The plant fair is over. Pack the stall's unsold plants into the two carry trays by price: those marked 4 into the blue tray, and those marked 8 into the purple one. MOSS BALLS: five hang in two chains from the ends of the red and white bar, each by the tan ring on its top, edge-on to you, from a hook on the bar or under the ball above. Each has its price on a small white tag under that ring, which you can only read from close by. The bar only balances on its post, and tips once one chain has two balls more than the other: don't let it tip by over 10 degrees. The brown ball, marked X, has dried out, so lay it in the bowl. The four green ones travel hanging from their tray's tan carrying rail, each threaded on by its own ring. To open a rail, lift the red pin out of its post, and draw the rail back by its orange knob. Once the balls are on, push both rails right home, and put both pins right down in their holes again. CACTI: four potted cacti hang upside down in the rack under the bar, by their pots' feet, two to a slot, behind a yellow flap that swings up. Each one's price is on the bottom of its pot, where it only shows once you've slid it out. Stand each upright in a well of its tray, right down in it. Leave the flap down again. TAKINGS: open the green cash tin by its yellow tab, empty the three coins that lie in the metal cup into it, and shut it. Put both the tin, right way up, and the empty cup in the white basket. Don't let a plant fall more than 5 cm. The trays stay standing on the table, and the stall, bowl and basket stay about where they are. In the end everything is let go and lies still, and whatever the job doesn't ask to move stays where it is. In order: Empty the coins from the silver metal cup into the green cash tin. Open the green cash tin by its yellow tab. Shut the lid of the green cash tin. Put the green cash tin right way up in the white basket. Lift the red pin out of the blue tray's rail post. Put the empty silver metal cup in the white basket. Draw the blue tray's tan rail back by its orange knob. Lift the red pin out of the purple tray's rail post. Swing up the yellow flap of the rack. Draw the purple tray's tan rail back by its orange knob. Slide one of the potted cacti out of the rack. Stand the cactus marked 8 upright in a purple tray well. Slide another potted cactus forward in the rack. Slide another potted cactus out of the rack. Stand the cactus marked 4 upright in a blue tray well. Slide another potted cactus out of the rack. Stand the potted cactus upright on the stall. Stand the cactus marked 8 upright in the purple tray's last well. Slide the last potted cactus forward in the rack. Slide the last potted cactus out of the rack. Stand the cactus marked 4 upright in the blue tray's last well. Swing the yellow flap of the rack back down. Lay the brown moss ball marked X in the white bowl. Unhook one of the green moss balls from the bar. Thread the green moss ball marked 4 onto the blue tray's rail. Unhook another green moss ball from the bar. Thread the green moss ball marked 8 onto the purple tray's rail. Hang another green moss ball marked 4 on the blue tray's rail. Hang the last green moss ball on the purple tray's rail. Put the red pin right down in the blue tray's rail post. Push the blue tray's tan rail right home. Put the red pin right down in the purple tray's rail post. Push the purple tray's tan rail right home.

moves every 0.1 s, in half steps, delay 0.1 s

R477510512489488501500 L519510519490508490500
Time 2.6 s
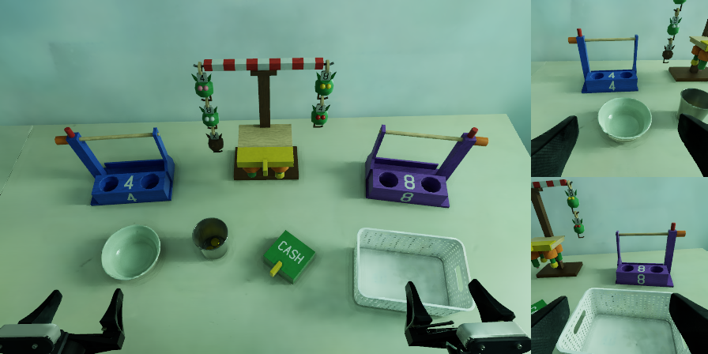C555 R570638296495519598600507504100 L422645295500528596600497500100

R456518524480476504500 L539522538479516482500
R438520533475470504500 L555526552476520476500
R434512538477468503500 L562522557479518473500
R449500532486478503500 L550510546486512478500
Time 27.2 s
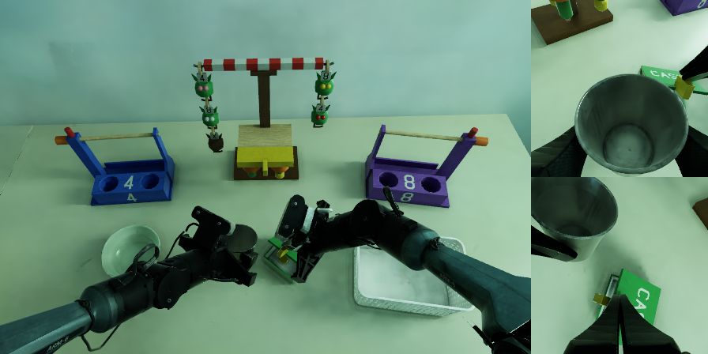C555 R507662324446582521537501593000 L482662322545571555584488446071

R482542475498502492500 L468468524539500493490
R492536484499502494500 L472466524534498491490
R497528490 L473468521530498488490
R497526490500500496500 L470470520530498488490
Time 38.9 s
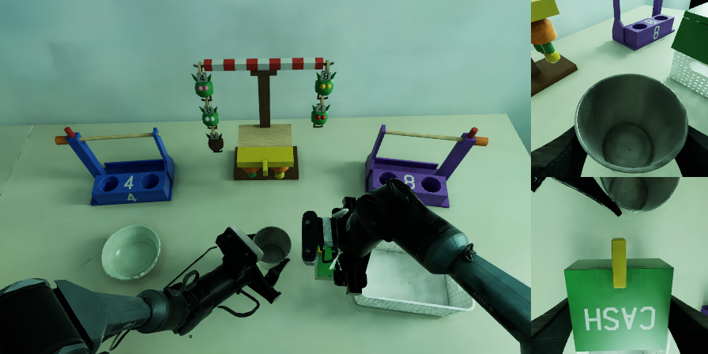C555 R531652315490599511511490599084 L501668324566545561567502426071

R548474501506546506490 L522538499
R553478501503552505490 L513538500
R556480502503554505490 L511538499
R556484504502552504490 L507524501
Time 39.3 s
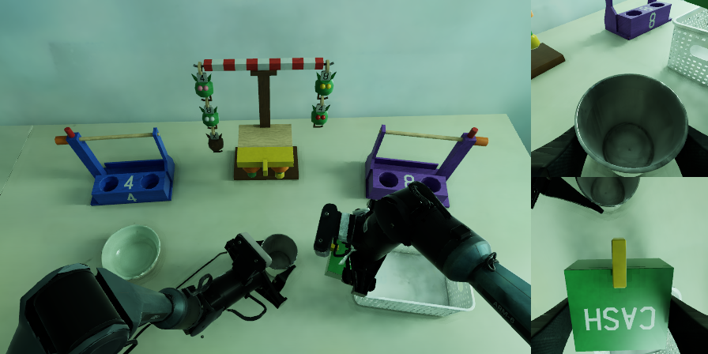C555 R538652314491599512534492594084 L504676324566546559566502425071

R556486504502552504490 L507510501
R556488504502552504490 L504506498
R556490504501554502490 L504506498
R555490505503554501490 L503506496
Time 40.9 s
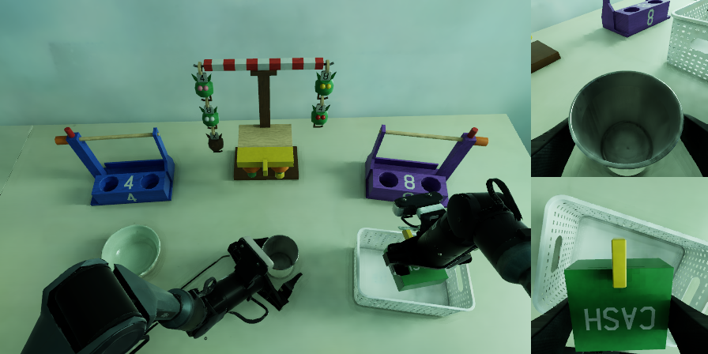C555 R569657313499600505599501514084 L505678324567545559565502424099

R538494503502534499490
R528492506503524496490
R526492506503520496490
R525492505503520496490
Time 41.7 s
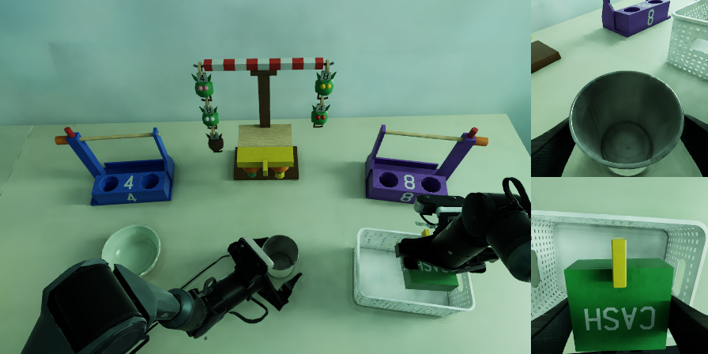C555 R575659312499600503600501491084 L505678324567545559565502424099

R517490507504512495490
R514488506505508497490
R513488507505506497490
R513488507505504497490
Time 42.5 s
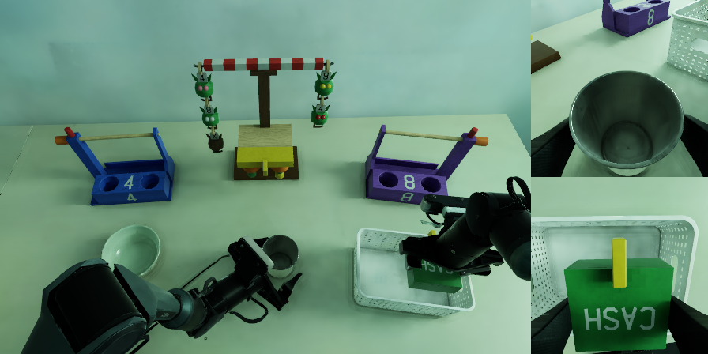C555 R577659312500600502599500485084 L505678324567545559565502424099

R503492505
R502494504
hold
hold
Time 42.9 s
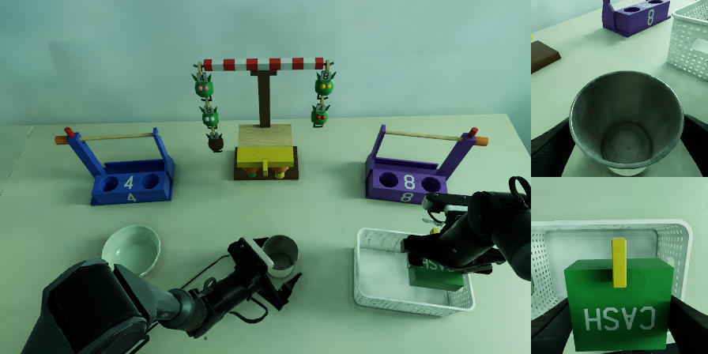C555 R578658312501600504599500484084 L505678324567545559565502424099

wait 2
R498518501 L482484483
R499536503 L462468466
R498552501501500502490 L445460452498500501500
R498546496 L458472464
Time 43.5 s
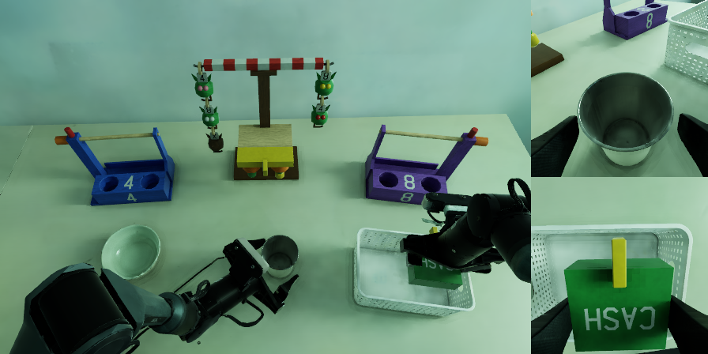C555 R578659313501600506599500484084 L502675321567544559565502424099

R498552496 L460466472499500498500
R498556496 L456458473503498496500
R498566496 L446448472503496494500
R497568495 L447442476507494492500
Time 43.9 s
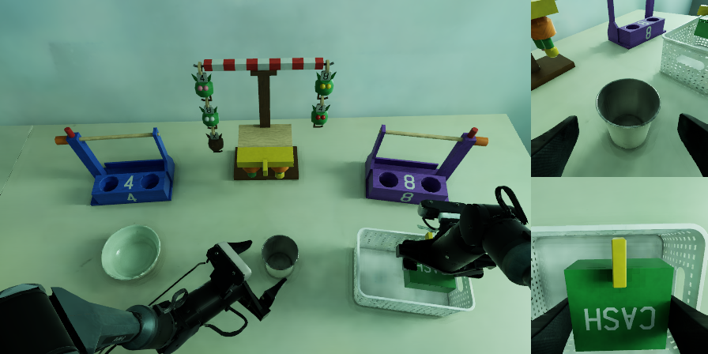C555 R578666313501600507599500484084 L495666317568540561566502425099

R497568495 L449436484510492488500
R497566495 L450434488511492487500
R497548495 L464458492507494492500
R498540492 L462458497509492491500
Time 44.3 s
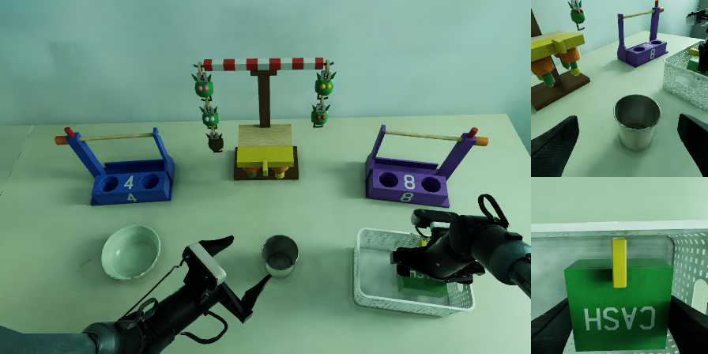C555 R578675314501600507599500484084 L488654315568531566569502428099

R498536492 L455452501511490487500
R497540490 L445440502515486485500
R499532489 L460458501510490490500
R499522489 L455466508509488491500
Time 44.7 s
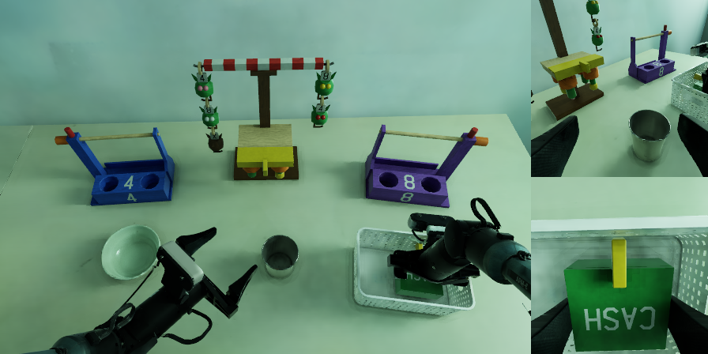C555 R578679314501600507599500484084 L481645316566521572573502432099

R499516489 L440470519507482492500
R498514488 L428464522510478490500
R498514488 L452476512508486494500
R498514488 L452482516504484495500
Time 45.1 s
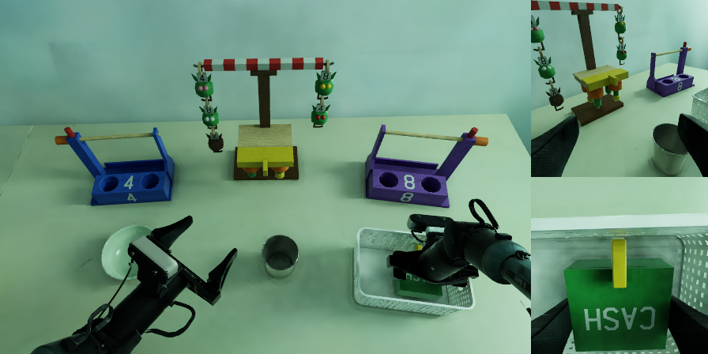C555 R578680314501600507599500484084 L472638320558512580581502441099

R499512489 L442486524504480495500
R499508494 L428484531504474495500
R498504496 L450494520503482496500
R499500498498500501514 L450490520504482498500
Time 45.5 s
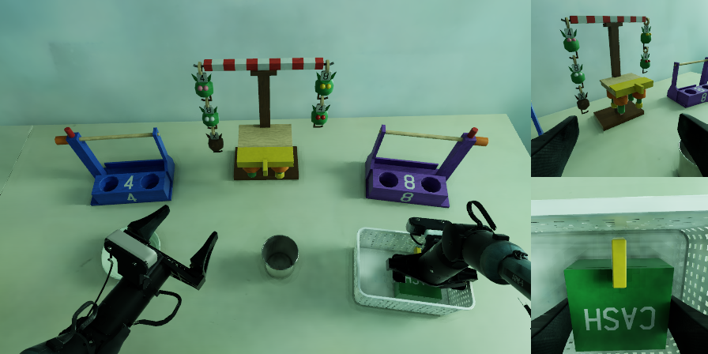C555 R578682313501600505599500484084 L462634324548508587587502452099

R500500500500500500507 L440488528504478498500
L426484535505474497500
L450488525504482498500
L451482526505482497500
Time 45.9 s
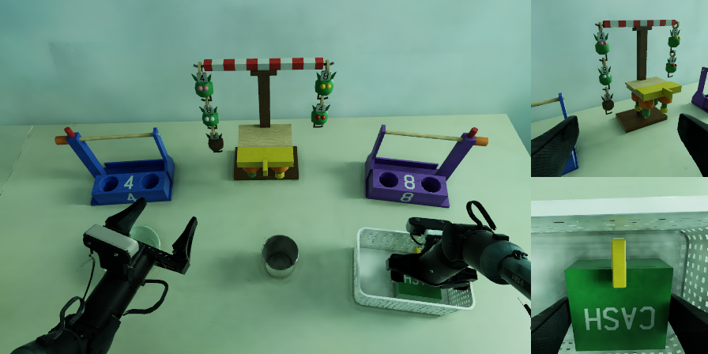C555 R578682313501600505599500484091 L452633329536505593593502464099

L444480532507480496500
L430476539509474495500
L452484528505482497500
L451490531504482498500
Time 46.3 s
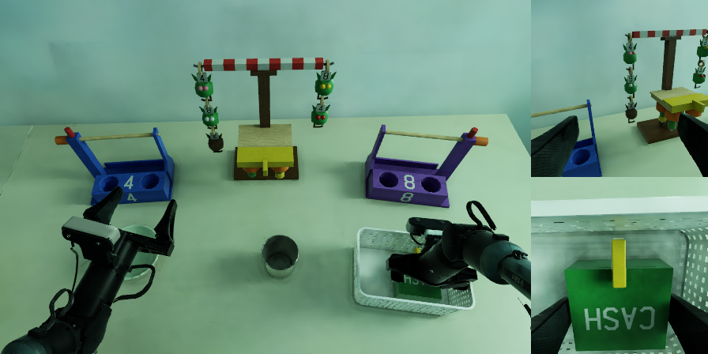C555 R578682313501600505599500484091 L443629334525500597597502475099

L439490535504480498500
L425486542504476498500
L448492530504484498500
L451492531504484498500
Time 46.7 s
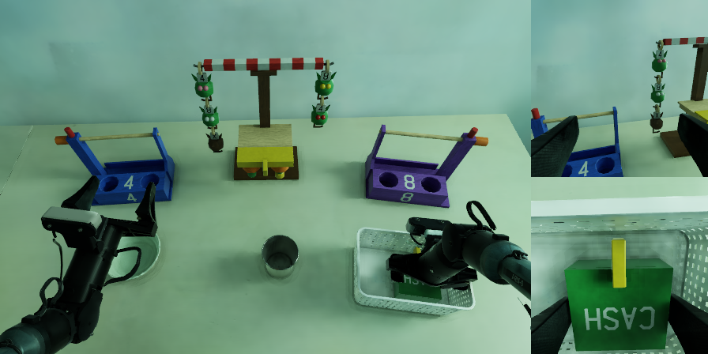C555 R578682313501600505599500484091 L432625339512496599599501488099

L444490535504482498500
L431486541504480498500
L451492531502486499500
L449496532502486499500
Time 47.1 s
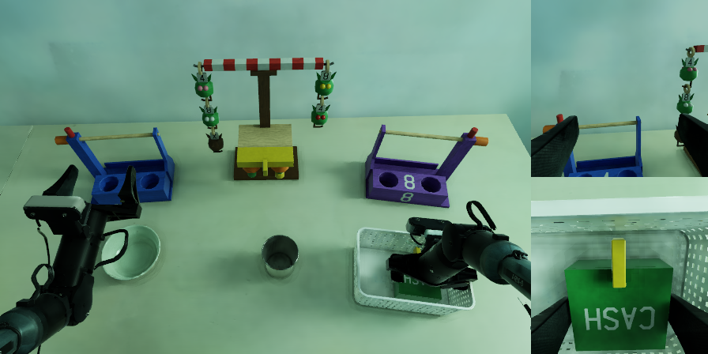C555 R578682313501600505599500484091 L422622345502493600600501498099

L442496536504484498500
L430492542504482500500
L449496532504486498500
L451510535499488498460
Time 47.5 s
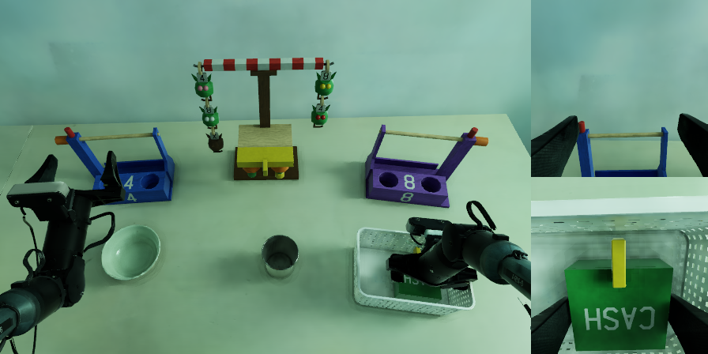C555 R578682313501600505599500484091 L412620350492490599600501508099

L446522543497488499460
L433530549496484497460
L439544551494486497470
L448556551492490498483
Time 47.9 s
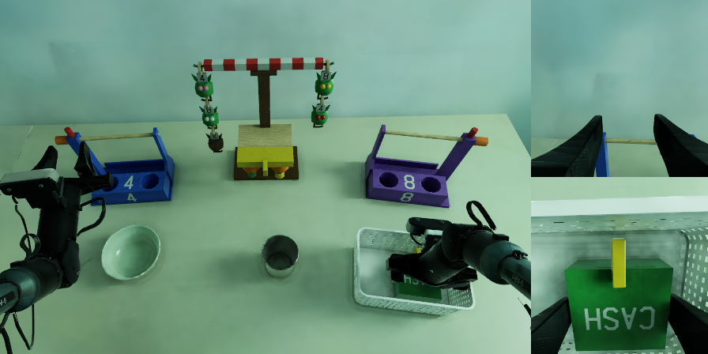C555 R578682313501600505599500484091 L404623357485491598599501516046

L452560546489492497495
L465546532492494498500
L476542527494496497500
L482540526494498497500
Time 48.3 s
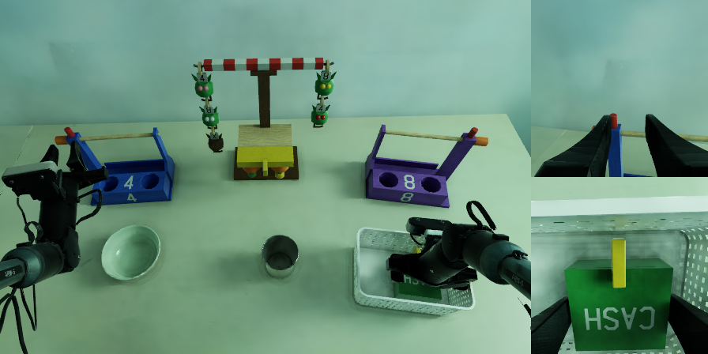C555 R578682313501600505599500484091 L396631364479495598598500521035

L481538524496498497500
L481534519496498497500
L486528516
L490524515496498497500
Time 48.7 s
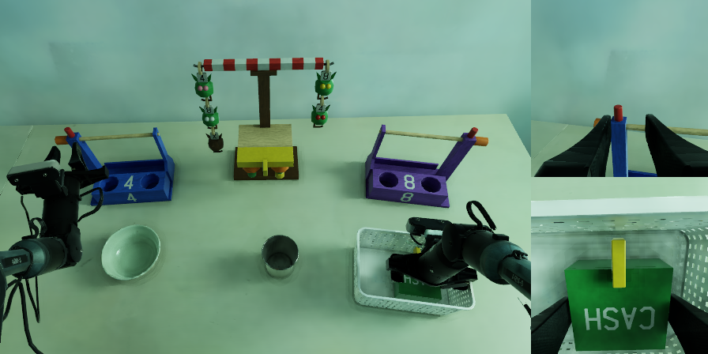C555 R578682313501600505599500484091 L393636367478498597597500522035

L491522514
L490520512
L490522510
L490522510496498497500
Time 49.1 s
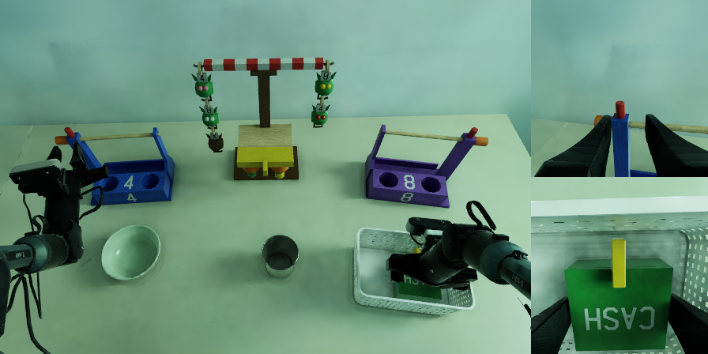C555 R578682313501600505599500484091 L392638369477499597597500523035

L493518508
L496512505
L496512502
L498512501
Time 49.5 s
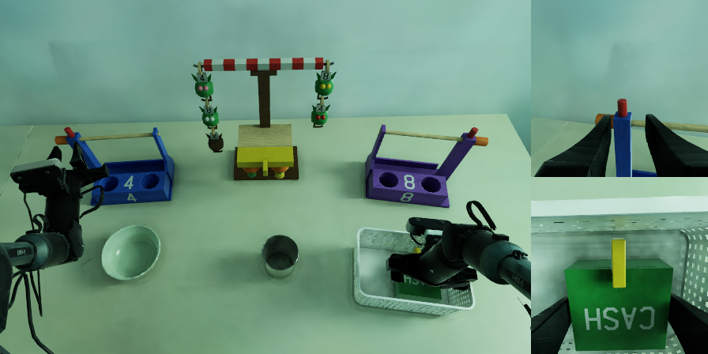C555 R578682313501600505599500484091 L391640370477499597597500523035

L498512501
L496512502
L498510501
L498506501
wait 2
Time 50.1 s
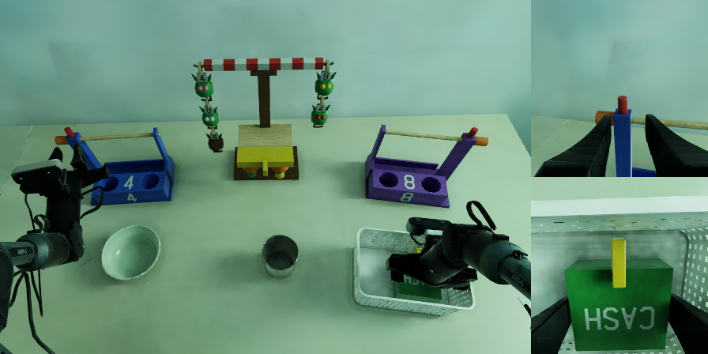C555 R578682313501600505599500484091 L391641370476500597597500524035

hold
R499472498 L488502529
R499444498 L478502557
R499434498 L475502563497498499500
R500426496 L480504556
R499420494 L487506548
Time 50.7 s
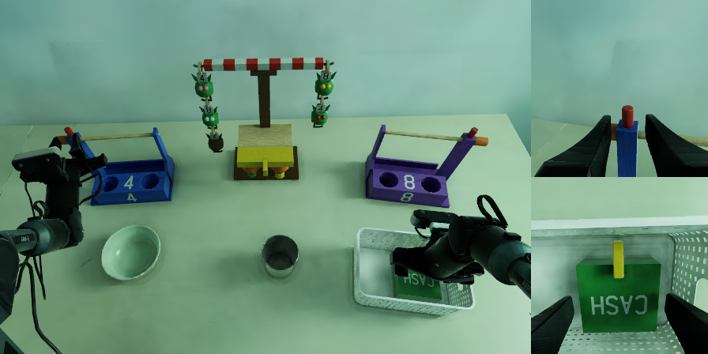C555 R578674314501600507599500484091 L388641378475500597597499525035

R497430495 L490506537
R475438495503490501500 L495504521
R453442498507480501500 L498502508
R430454501512468501500
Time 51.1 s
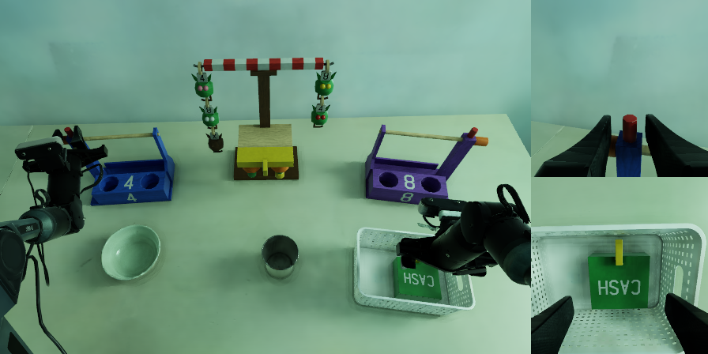C555 R577663314501600508599500486091 L386642384475501597597499525035

R417466506516462500500
R411476507517460502500 L500498500500500500473
R409480508520460503500 L500498500500500500473
R436486507515472503500 L500498500500500500487
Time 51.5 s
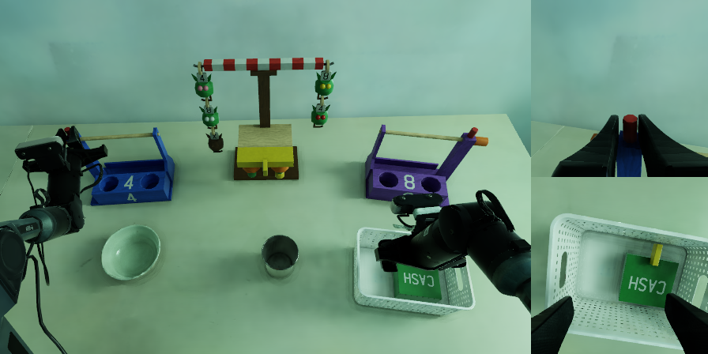C555 R564657314499599515600500507091 L386642384475501597597499525017

R436490507515474503500 L502498499500500500495
R427490507514470506500 L502498499500500500495
R433490506514474504500 L500500500500500500495
R429494506512474505508 L500500500
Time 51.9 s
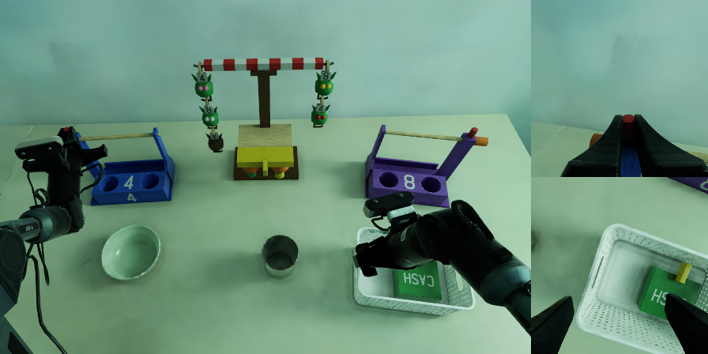C555 R553655316495597522597500523091 L386642384475501597597499525013

R419494509512472505508
R421496513512472505505
R417502515510474506500
R412510513509472504500
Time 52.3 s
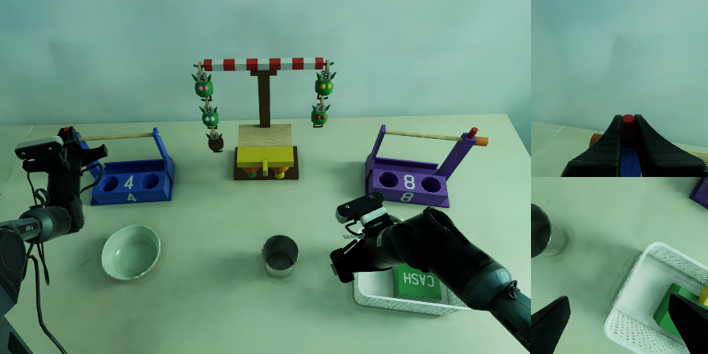C555 R542654316489596526593500538099 L386642384475501597597499525013

R412512513506472503500
R407514513506472503500
R409516512506474503500
R414518512506476503500
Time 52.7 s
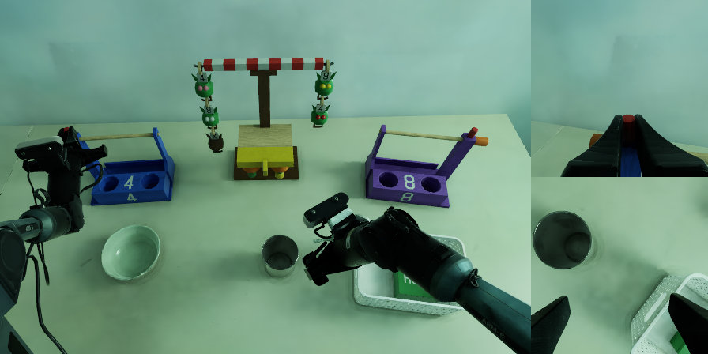C555 R528656318484595527586500551099 L386642384475501597597499525013

R437514509505484504500
R446510509505486504500
R452508508505488504500
R452508508505488504500
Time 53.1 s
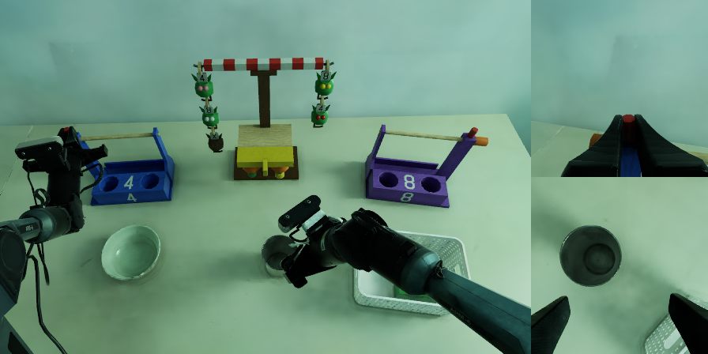C555 R518659319481594527581500559099 L386642384475501597597499525013

R455508506504490503500
R462508505504492503500
R466506504504492503500
R472504506504494503500
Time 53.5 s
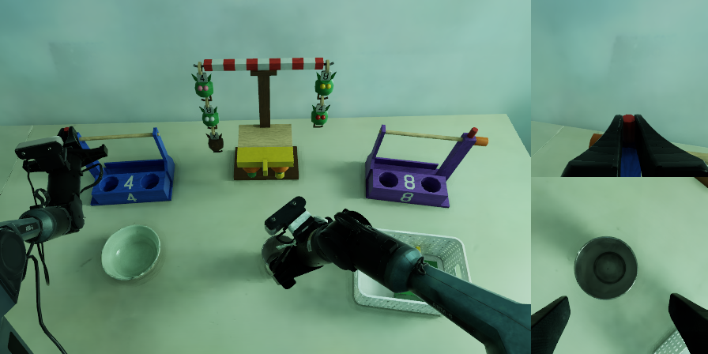C555 R513660319479594527578499563099 L386642384475501597597499525013

R474504507504494503500
R473506505504494503500
R475506504504494503500
R480504504
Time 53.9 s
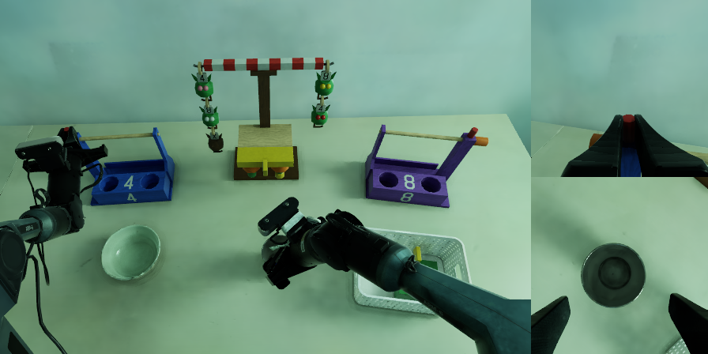C555 R510661320478594527577499564099 L386642384475501597597499525013

R487502505
R489500506
R489500506
R488500504
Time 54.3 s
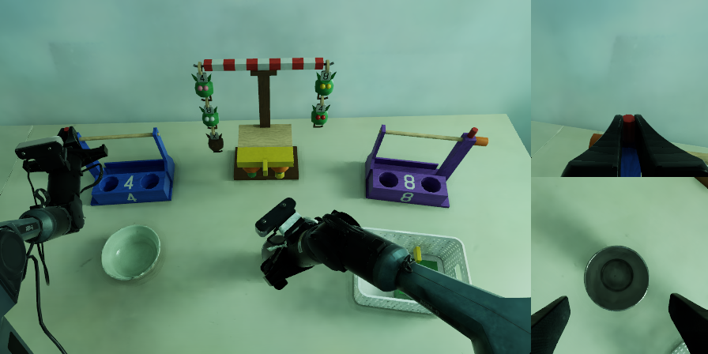C555 R509661320478594527576499565099 L386642384475501597597499525013

R492500502
R496500500
hold
hold
